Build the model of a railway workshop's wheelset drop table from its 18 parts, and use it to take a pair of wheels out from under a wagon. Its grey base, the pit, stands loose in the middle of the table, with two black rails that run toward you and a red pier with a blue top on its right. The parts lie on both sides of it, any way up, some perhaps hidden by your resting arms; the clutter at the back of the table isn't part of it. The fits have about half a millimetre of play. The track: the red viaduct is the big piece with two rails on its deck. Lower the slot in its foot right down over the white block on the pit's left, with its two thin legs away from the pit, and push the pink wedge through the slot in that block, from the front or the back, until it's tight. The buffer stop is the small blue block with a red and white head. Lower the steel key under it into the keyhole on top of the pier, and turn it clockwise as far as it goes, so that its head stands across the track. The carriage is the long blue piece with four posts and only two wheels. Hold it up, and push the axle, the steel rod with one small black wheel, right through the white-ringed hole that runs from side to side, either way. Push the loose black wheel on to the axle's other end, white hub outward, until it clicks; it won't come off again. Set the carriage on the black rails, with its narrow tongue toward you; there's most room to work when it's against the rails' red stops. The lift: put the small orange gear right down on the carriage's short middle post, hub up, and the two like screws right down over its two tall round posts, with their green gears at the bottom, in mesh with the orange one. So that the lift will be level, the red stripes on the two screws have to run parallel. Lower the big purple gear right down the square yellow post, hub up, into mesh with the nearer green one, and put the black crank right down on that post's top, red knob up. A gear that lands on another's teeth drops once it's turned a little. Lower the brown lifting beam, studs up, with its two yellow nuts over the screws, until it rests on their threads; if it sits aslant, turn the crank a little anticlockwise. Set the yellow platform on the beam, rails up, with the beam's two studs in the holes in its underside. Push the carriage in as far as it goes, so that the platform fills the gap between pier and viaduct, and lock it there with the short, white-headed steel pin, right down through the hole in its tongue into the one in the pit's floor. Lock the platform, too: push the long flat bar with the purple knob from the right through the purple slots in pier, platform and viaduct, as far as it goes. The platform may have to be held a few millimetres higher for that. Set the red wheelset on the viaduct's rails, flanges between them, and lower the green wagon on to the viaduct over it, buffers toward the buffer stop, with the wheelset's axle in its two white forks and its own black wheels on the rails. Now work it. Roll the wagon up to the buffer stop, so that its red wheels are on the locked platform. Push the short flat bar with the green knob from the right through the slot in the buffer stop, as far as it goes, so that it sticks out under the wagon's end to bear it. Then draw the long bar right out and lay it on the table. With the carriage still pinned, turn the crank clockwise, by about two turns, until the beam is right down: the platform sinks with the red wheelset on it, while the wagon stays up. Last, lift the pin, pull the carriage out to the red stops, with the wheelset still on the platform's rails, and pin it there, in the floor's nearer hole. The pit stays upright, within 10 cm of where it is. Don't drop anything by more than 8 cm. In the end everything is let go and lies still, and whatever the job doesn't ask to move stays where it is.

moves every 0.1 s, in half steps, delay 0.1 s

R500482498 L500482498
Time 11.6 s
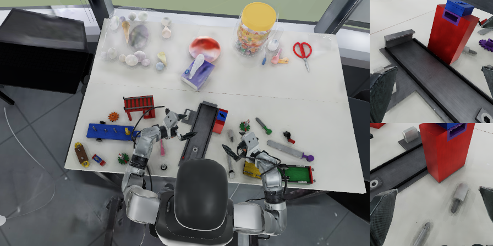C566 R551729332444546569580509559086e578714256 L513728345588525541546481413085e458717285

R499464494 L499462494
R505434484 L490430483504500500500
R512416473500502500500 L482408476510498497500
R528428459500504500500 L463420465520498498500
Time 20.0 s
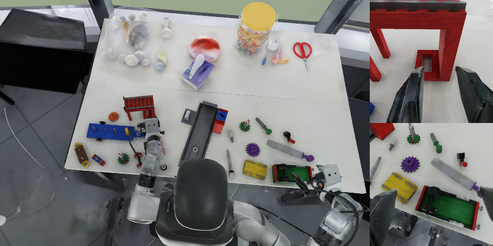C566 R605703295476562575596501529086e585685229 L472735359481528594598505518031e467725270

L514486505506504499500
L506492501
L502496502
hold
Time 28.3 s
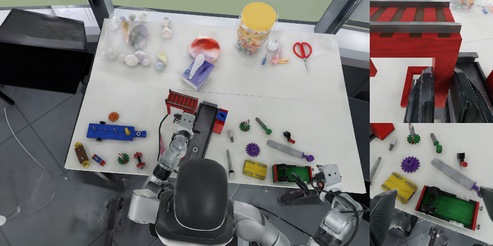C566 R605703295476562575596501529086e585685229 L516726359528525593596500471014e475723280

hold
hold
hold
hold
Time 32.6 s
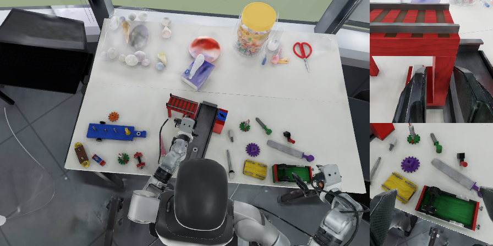C566 R605703295476562575596501529086e585685229 L515734358528524593596501471025e474724276

L494494478
L496496482
L495498484
L494498482
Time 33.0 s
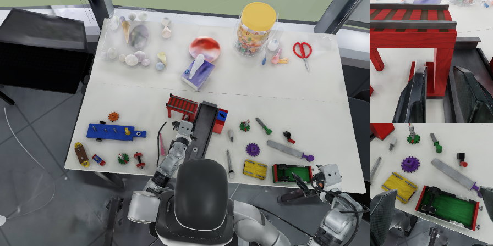C566 R605703295476562575596501529086e585685229 L514733354527524593596501472025e473725273

L494498482
L497498486
L499502492
L500504496
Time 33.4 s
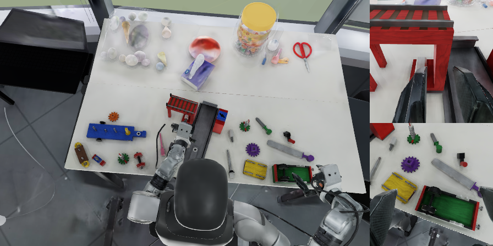C566 R605703295476562575596501529086e585685229 L513732352528523593596501471025e472725271

L500506498
L500504498
L500506498
L500504498
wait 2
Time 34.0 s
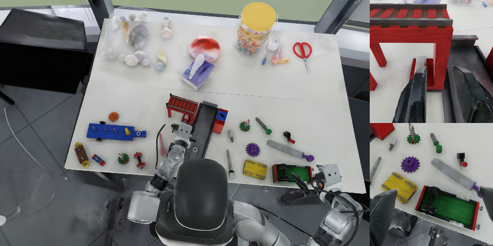C566 R605703295476562575596501529086e585685229 L513732352528524593596501471025e471725271

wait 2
L500500498501506506505
L498500496501512512505
L499500494502522522500
L499496492503528528500
L499494492503532530500
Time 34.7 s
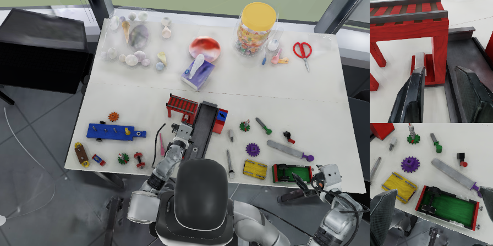C566 R605703295476562575596501529086e585685229 L512733350533527590592510463029e467724273

L499492492503532530500
L497494490503530530500
L495494490503530532500
L491494489505530532500
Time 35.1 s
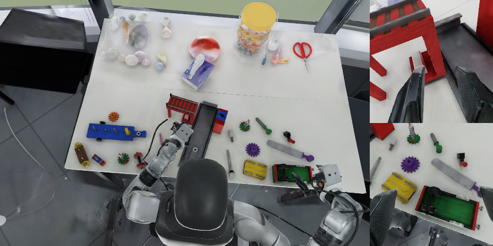C566 R605703295476562575596501529086e585685229 L511734348545534583579528445029e459721277

L489494489505530532500
L489494489503530530500
L489492491503530530500
L487492491505530530500
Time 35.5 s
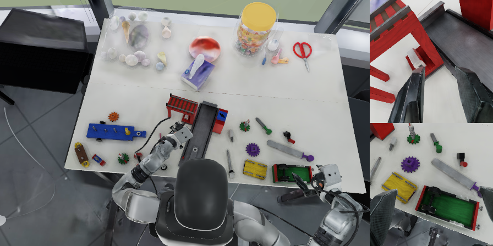C566 R605703295476562575596501529086e585685229 L509735344553543573560542432029e451715281

L485492489505528532500
L485490489505530532500
L485490491507530531500
L483492492507528530500
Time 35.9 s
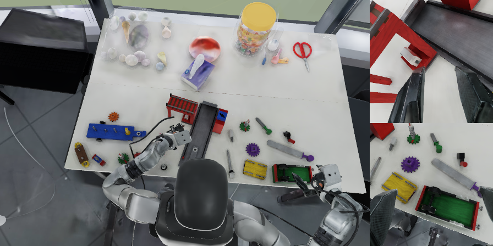C566 R605703295476562575596501529086e585685229 L506735341557553562536552423029e446709284

L485490491507528530500
L483488492507528531500
L481488494507530531500
L479492492505530532500
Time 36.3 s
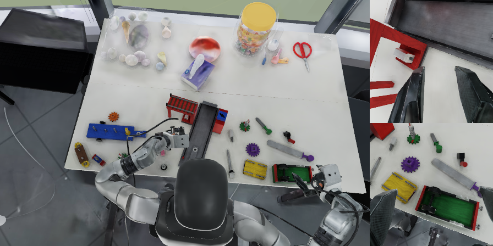C566 R605703295476562575596501529086e585685229 L503735337557564552509558419029e442702287

L479492492505530532500
L479492494507528531500
L479490494507528531500
L479490492507528531500
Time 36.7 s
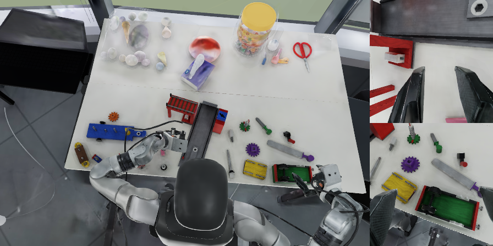C566 R605703295476562575596501529086e585685229 L499736333553574542482558420029e439695289

L477490492509528531500
L475490494509528531500
L475490494509530531500
L477490494507530531500
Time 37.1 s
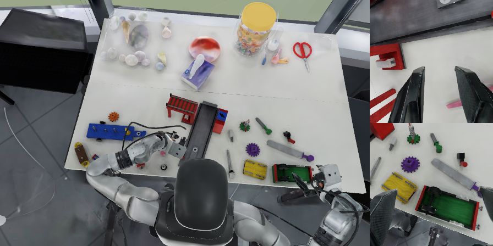C566 R605703295476562575596501529086e585685229 L495736330545583533456553428029e438690291

L475490494507528531500
L475490494507528531500
L473490494509528533500
L475490494509528533500
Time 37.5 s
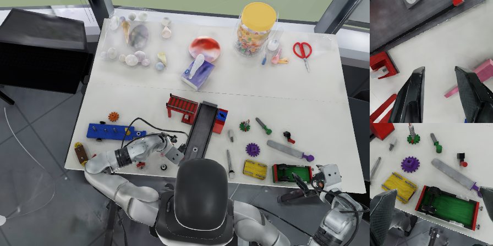C566 R605703295476562575596501529086e585685229 L491736326534590526433543439029e438687292

L475492494509528531500
L473492494509528531500
L473492494509528531500
L473490494509528533500
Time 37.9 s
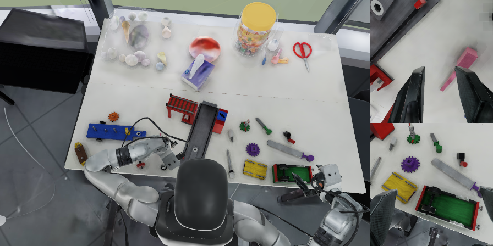C566 R605703295476562575596501529086e585685229 L487736322521595522416529455029e439685293

L475492494507528533500
L475492494507528531500
L477492494507528530500e505478510
L482492500508518519500e503476508
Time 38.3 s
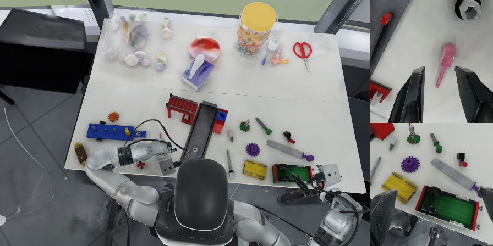C566 R605703295476562575596501529086e585685229 L483735319506597521404512474029e439684294

L486500505505508512500
L491510507503502508500
L495508514507502505500
L494508519507502505500
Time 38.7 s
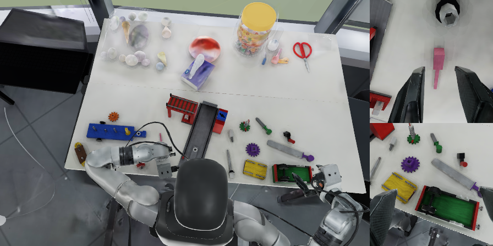C566 R605703295476562575596501529086e585685229 L481736318500598522402504482029e440682295

L492510519505502506500
L493506517
L495500514e502490504
L497496514506496499500e500488504
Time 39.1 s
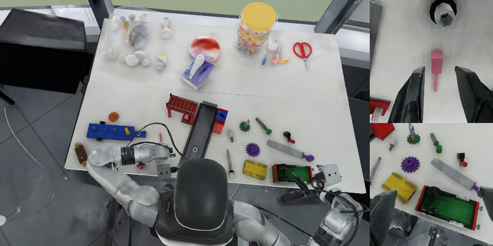C566 R605703295476562575596501529086e585685229 L480738318498598522401501486029e441683296

L497494516506496499500
L499494512
L500490518506496499500
L499490516506496499500
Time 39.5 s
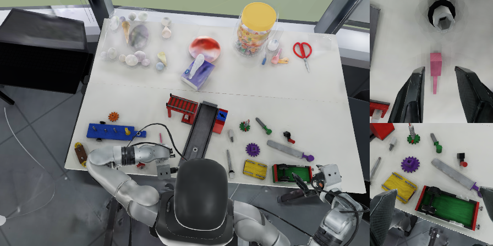C566 R605703295476562575596501529086e585685229 L480739318498597522401501485029e441682296

L499494512
L499498506
L498498504
hold
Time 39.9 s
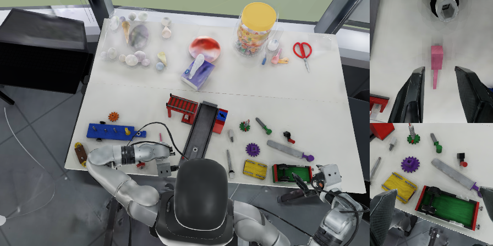C566 R605703295476562575596501529086e585685229 L480738320497597524401501484029e441681297

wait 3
L501512506
L501522512502498498500
L501522510
L500522504
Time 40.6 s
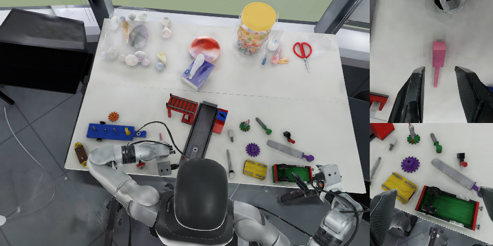C566 R605703295476562575596501529086e585685229 L480739322498597526401502483029e441682297

L500522502
L500524498
L500524498
L500518498
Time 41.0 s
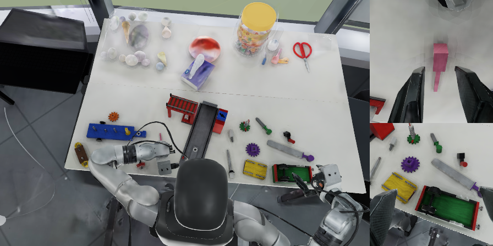C566 R605703295476562575596501529086e585685229 L480742323498596526402503482029e442683297

L500518498
L500520496
L500518496
L500512496
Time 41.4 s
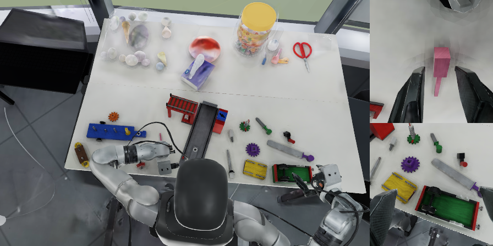C566 R605703295476562575596501529086e585685229 L480745324498596526402503482029e442685297

L501508494
L501506492
L501506492
L501506492
L501504494
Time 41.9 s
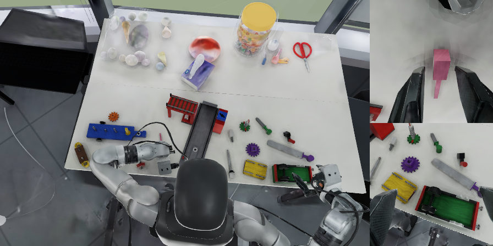C566 R605703295476562575596501529086e585685229 L479745324498597526402502483029e442685297

L502502496
hold
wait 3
L500500500500500500470
L500500500500500500470
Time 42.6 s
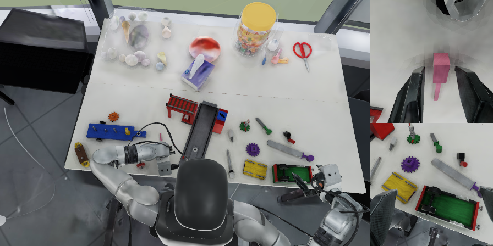C566 R605703295476562575596501529086e585685229 L480746323498597525401502483023e442685297

L500500500500500500484
L500500500500500500487
L500484500500500500487
L500468500500500500487
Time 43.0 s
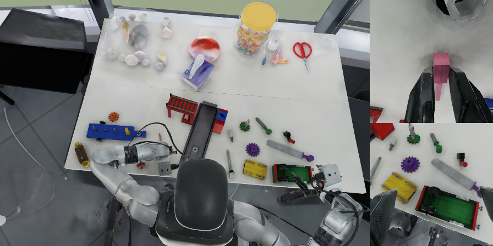C566 R605703295476562575596501529086e585685229 L480746323498597525401502483014e442685297

L500448500
L502438500
L502458498
L502480498
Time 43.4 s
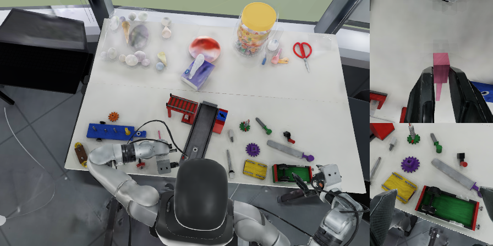C566 R605703295476562575596501529086e585685229 L480738323498597526401502483014e441681297

L500494500
L500494502
L500494504
L500494504
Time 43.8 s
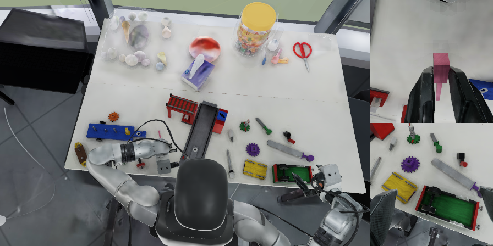C566 R605703295476562575596501529086e585685229 L480737323498597525401502484014e441680297

L500496504
hold
hold
hold
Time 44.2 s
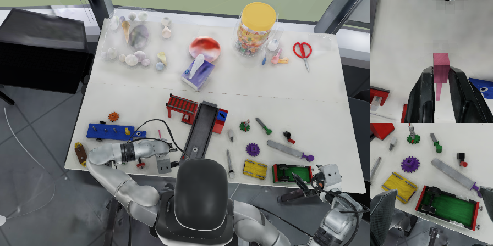C566 R605703295476562575596501529086e585685229 L480736323498597525401503483014e441680297

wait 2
L503494506500510500490
L507488509500518500490
L514484517500530500490
L518484520500540500490
